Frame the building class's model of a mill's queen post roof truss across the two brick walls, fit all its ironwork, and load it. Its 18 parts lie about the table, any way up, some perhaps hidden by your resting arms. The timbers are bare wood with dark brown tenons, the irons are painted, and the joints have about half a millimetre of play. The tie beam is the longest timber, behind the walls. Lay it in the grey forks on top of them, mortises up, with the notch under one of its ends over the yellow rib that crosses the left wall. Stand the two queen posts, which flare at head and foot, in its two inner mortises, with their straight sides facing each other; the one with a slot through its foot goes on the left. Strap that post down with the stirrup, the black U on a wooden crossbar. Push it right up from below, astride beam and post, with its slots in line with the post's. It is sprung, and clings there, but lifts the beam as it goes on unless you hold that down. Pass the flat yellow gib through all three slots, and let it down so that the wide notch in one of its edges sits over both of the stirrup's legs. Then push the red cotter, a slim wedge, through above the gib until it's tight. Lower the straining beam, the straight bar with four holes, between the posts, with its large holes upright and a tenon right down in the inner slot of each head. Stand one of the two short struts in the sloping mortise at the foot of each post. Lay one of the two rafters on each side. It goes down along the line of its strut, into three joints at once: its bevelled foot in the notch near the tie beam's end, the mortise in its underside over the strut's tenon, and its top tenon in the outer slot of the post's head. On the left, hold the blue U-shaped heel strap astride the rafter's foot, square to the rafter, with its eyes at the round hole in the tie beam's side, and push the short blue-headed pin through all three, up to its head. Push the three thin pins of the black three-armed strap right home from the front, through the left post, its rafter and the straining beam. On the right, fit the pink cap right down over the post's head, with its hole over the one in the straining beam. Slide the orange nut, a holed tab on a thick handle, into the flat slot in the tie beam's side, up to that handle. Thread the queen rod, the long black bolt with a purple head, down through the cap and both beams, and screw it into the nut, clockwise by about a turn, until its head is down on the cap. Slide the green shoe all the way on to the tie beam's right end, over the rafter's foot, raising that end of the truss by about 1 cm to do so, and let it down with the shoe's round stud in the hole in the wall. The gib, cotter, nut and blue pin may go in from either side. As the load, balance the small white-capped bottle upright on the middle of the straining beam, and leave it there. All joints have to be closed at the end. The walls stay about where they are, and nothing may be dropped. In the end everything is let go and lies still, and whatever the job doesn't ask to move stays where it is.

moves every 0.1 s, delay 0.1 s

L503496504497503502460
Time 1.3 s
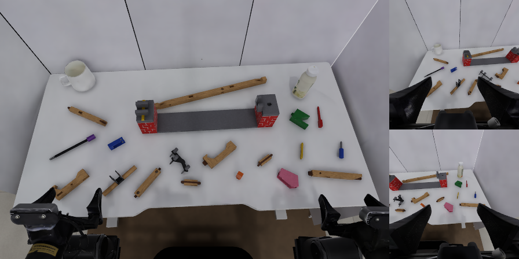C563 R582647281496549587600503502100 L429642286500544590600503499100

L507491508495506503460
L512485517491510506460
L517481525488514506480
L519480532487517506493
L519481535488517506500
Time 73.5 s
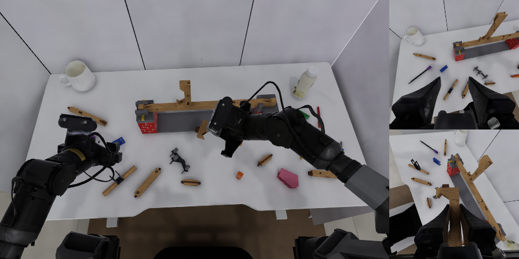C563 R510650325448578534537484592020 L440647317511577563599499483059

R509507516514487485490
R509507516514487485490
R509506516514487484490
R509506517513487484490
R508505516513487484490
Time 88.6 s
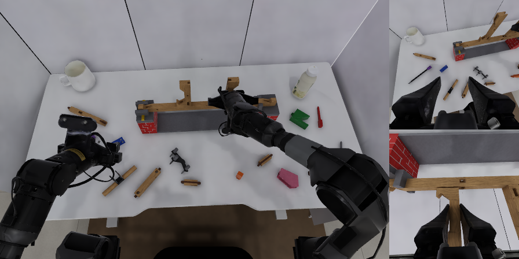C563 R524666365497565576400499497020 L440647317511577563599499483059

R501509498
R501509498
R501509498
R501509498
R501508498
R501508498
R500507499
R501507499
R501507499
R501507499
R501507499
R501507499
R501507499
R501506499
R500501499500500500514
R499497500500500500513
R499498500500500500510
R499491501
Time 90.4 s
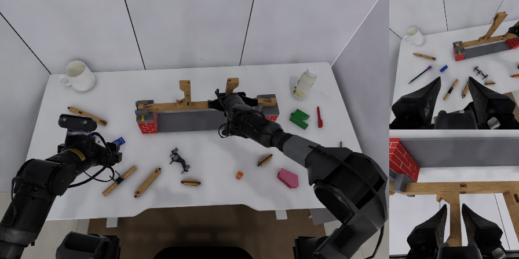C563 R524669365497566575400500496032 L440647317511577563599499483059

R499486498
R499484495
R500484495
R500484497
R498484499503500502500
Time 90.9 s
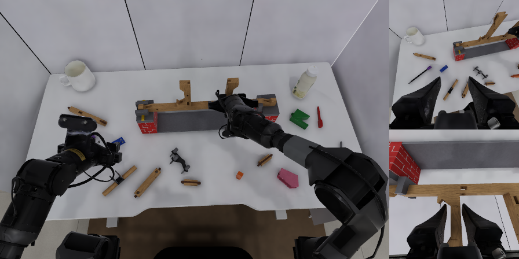C563 R525669364497567574400500496032 L440647317511577563599500483059

R498484499503500502500
R498484499503500502500
R498484500503500501500
R498487500
R499491501
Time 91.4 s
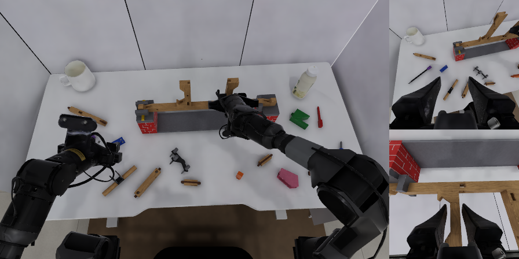C563 R524668363496566575400499496032 L440647317511577563599500483059

R500493501
R500496501
R500498501
hold
hold
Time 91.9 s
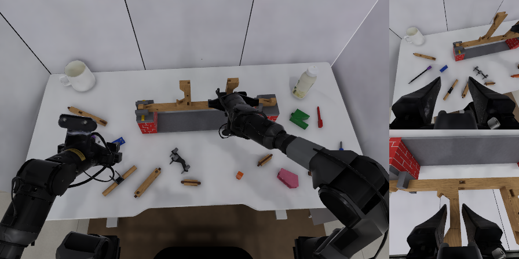C563 R524666364497565576400499496032 L440647317511577563599500483059

hold
hold
R500497496 L500505502496502502486
R501494491 L501511503493504504486
R501492488 L501519504488507507493
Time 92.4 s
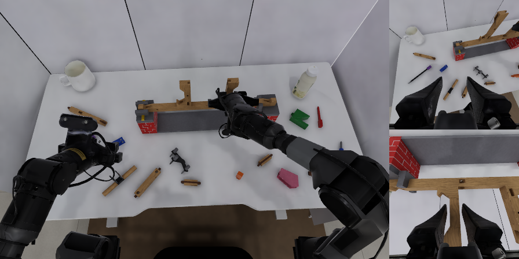C563 R524665363497565576400499496032 L440649317511578561598500482049

R501492486 L501524504485509509500
R503487478498502502500 L501524503485509509500
R505481471498503503500 L501522501486509509500
R505477467498504504500 L500519501487508508500
R507476466498506505528 L500517500488508508500
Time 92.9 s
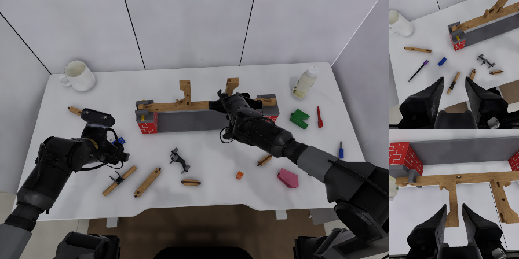C563 R524657356496564577400496498032 L441660319507590542596506471046

R509477466498508506528 L500518500488508507500
R510478466498508507514 L499518499488508507500
R511480465497509509500 L499519499488508507500
R513481464497510511500 L499518498487508507500
R513483465497511511500 L499518498488508507500
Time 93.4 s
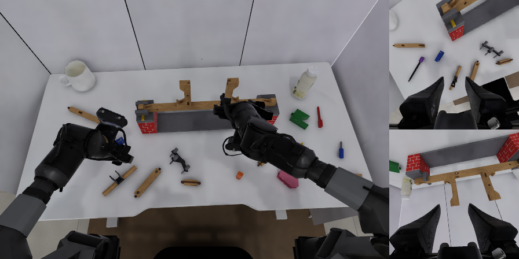C563 R527644342497564577401487507060 L441669318502597526591509460046

R514483465496512514500 L498521497486510508500
R514483465496513517500 L498525496483511509500
R513485467496513519500 L497528494482512509500
R511488471496514520500 L496528492481512509500
R509490475496513521500 L495529491481513509500
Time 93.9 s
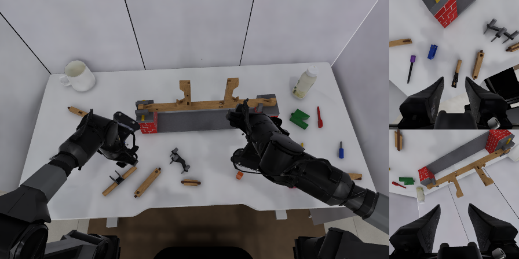C563 R532634328496565576409466524060 L441680317493600505584509446046

R507491477496513521500 L494529491481513509500
R507493479496512521500 L494529490482512508500
R506494481496512521500 L493527489484511507500
R506494482496512522500 L493524489487508505500
R505494483495512522500 L493522490490506504500
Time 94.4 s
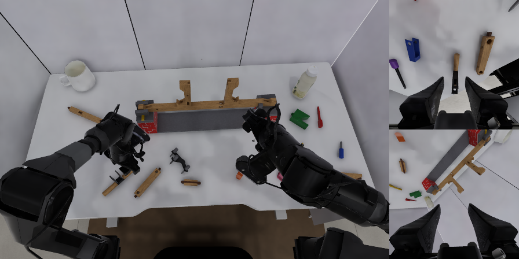C563 R534628319489564576428443539060 L439694312481597483574502432046

R505495484495512522500 L495514492494504502500
R504496485495512522500 L497508496497502501500
R504496486495511522500 L498503499
R503496487495511522500 L498501499
R503496488494511522500
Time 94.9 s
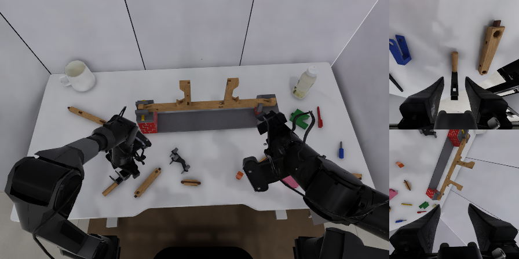C563 R536624313481563575456426551060 L438698310478595477571500430046

R503496488494511522500
R502497488493511522500
R502497489493511522500
R502497489493510521500
R502497489493510521500
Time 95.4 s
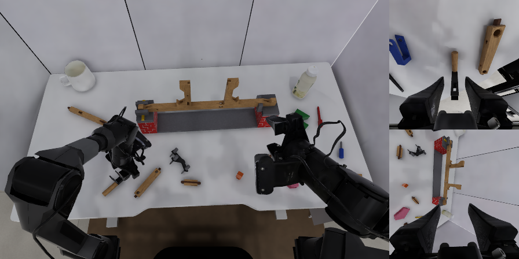C563 R537620308473561575488421560060 L438698310478595477571500429046

R503498490492510521500
R503499491492510522500
R504500492491511522500
R504501493491511521500
R504502494491511521500
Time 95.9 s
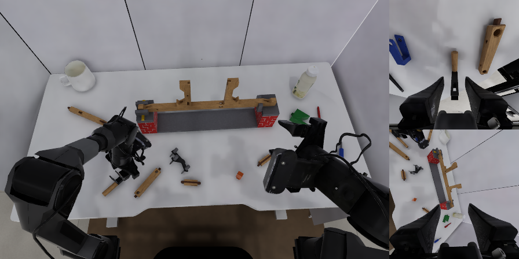C563 R539617304467558574520428566060 L438698310478595477570500429046

R504504495490511520500
R505506496489512520500
R506507498489513519500
R507510500489514518500
R508512501489514518500
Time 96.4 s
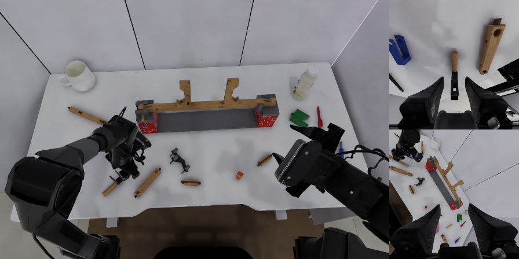C563 R543618302464559573549445568060 L438698310478595477570500429046

R510515503489515517500
R511516504488516516500
R512519506488517514500
R513522507488517513500
R515525509488517512500
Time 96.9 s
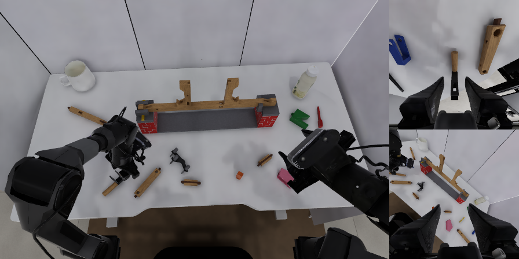C563 R549624304469563571573468560060 L438698310478595477570500429046

R517527510489518511500
R519528512489518510500
R521529513490519510500
R523529514491519510500
R522527513492517508500
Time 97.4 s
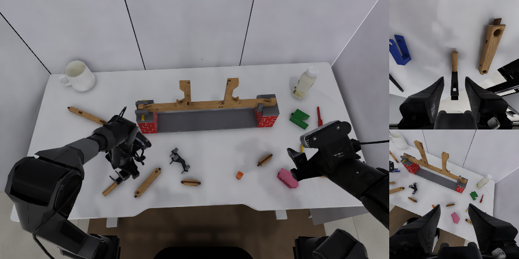C563 R559635308480571568591488540060 L438698310478595477570500429046

R517521511494513506500
R515516509496510505500
R513515509497508504500
R511515509497507503500
R509513508497506503500
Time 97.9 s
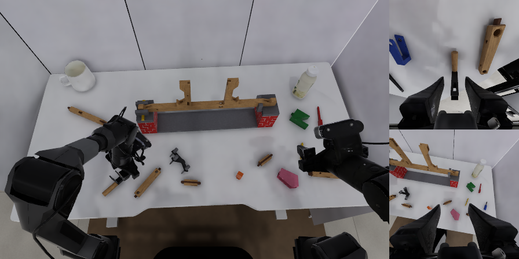C563 R567641311486574566597497523060 L438698310478595477570500429046

R506511507498505503500
R505509506499504502500
R505509506499504502500
R506509506499504502500
R506510506499504502500
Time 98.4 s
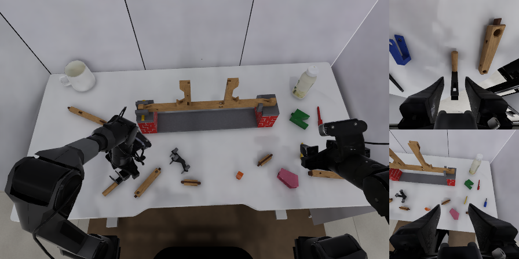C563 R571644312489575565599500517060 L438698310478595477570500429046

R505509506499503502500
R503507505
R501505505
R500504504
R500504504
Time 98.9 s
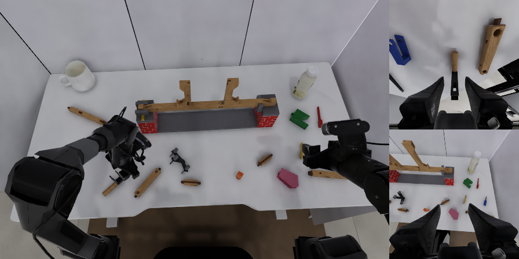C563 R572645312490576565599502514060 L438698310478595477570500429046

R500504504
R500504504
R500504503
R500502502
hold
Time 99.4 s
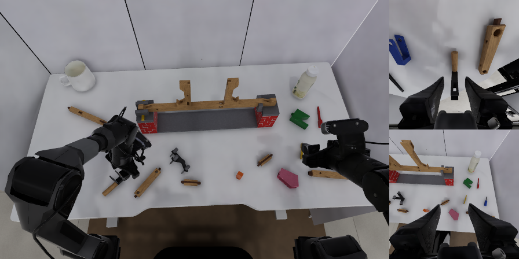C563 R572646313489576565599502514060 L438698310478595477570500429046

hold
hold
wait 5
L498509498500500500486
L497515497500500500486
L497516497500500500493
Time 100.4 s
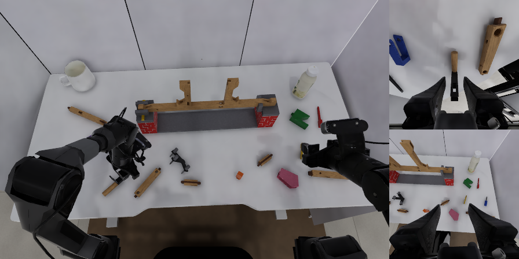C563 R572646313489576565599502514060 L438700309478595477570499429035

L496515498
L496513498
L497509499
L497508499
L497508499
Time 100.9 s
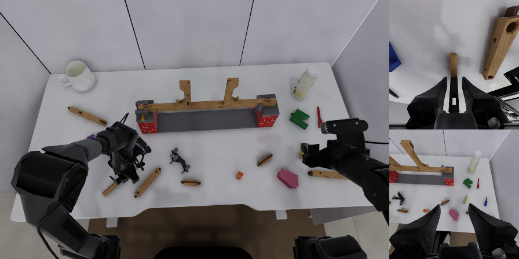C563 R572646313489576565599502514060 L436705308478595477569499428032

L497509498
L497507499
L497506499
L497505499
L498504500
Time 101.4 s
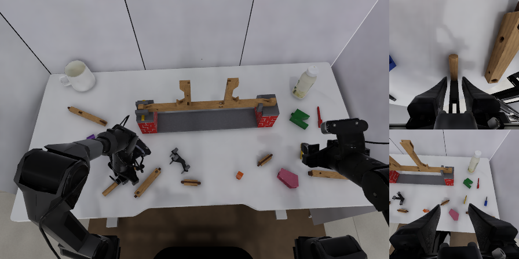C563 R572646313489576565599502514060 L436708308478595477569499428032

L499502500
hold
hold
L499501500501498500468
L499501500501498500468
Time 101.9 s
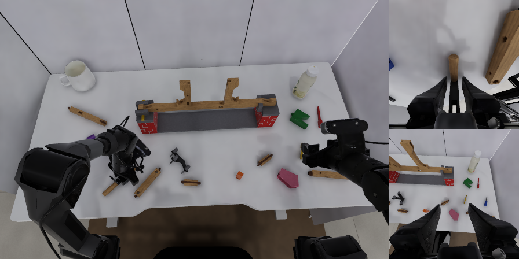C563 R572646313489576565599502514060 L436708307478595477570499428024

L499501500500499500483
L499500500500500500485
L500500500500500500485
L500500500500500500485
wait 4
L501494500
L501487500
L508478503502494498490
L515470506504487497490
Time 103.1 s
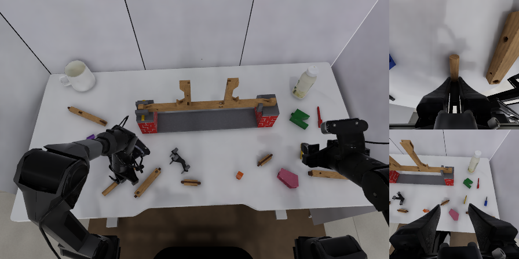C563 R572646313489576565599502514060 L435707308478595478571500429016

L522471509505481495490
L525476509505478494490
L527481508505477493490
L528482508504477493490
L528483509504477493490
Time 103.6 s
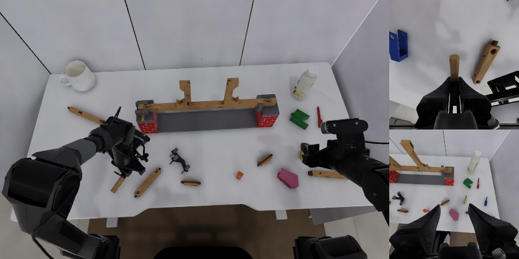C563 R572646313489576565599502514060 L442700312489598481586500449016

L529482509504477492490
L530482510503478492490
L531482510503478491490
R492501504499497498483 L531481510502478491490
R484501509498493495483 L531481511502478490490
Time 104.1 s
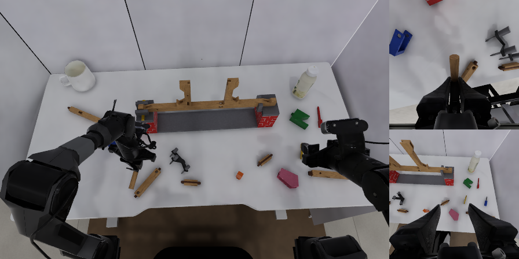C563 R572646313489576564599502514056 L451695316504599485598493479016

R472501514498489493492 L530481511501480491490
R467500517498487491500 L528481510501481491490
R470500515499489492500 L524483507501485492490
R468500513500489491500 L523483506500486492490
R465502512501489491500 L523482508500487492490
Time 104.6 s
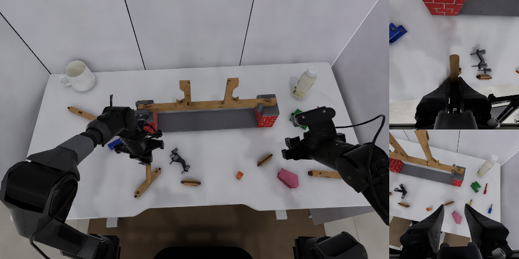C563 R560649319486580558595494530043 L460691320517598489599484506016

R464501511502489491500 L523482509501487492490
R462502509503489492500 L523482508500487492490
R460501507503489492500 L524481508500486492490
R460501506504489493500 L524480509500486492490
R459501504505489494500 L524480509500486491490
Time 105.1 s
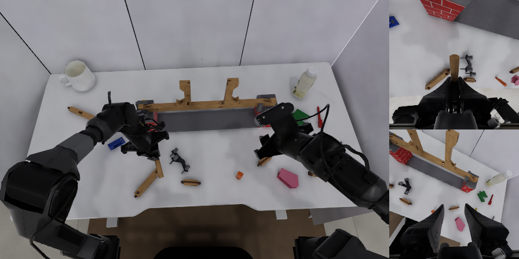C563 R544651322486582556587483546043 L466688323526596492594477526016

R458502502505489494500 L524479509500486491490
R458501501506489495500 L523479510500487491490
R458501499506489495500 L523478510500487490490
R457502497506489496500 L524478510499487490490
R457502495506490496500 L523478510499487490490
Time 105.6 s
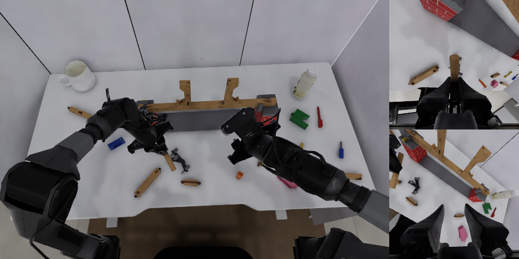C563 R526654322484581557576474559043 L472683326536593495584470545016

R457503493507490497500 L523477510499487490490
R458504492507490497500 L523477510499487490490
R460504492506490498500 L522477510499487490490
R473501495505493499500 L518481508500491493490
R477501495505494500500 L516481508500493493490
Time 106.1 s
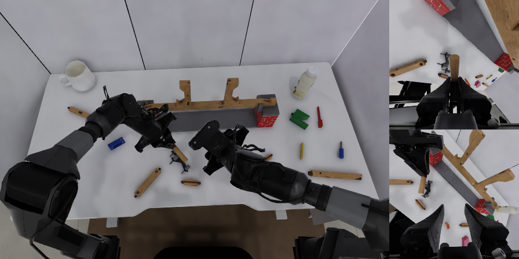C563 R510658319480578559565466568043 L478679329545589498571465561016

R478501496504495500500 L515482507501494493490
R477501496504495500500 L515482506500494493490
R480501496504495500500 L514483506500495494490
R484500496504496500500 L513484506501496495490
R487500498503497501500 L512485504501497495490
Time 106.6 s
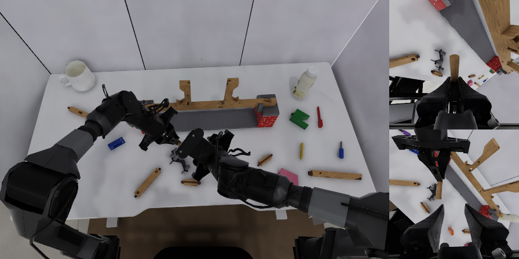C563 R502660317477577560560463571043 L481676331549587501564464568016

R489500500503498501500 L511487503501497495490
R490500501503498501500 L511486504501497495490
R490500501502498501500 L511486504501497495490
R490500501502498501500 L511486504501497496490
R492499501 L510486504502498496490
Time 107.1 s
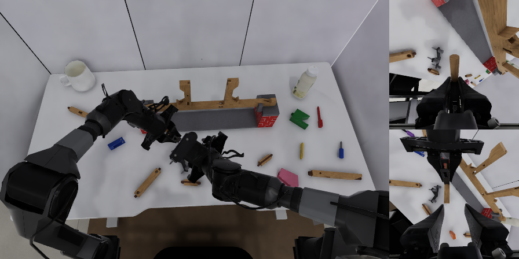C563 R498663317475576560558462572043 L483675331551586501559463572016

R494498500 L509487503502499496490
R496496500 L508488502502500497490
R496495500 L508489502503501497490
R497495500 L508489502503501497490
R497495500 L508489502503501497490
